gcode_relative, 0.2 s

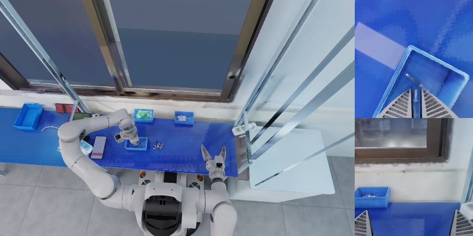R 349 -255 196, 92 1 -39, 0 -100 -2, 119. L 407 251 32, 1 0 -100, 88 48 1, 11. Camera -99 -42 1415, 46 1 -89, 5 -100 1

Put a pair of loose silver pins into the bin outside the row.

T2 G91 G1 X-0.6 Y-1.1 Z29.8 A0.0 B0.1 C0.1 S13.6
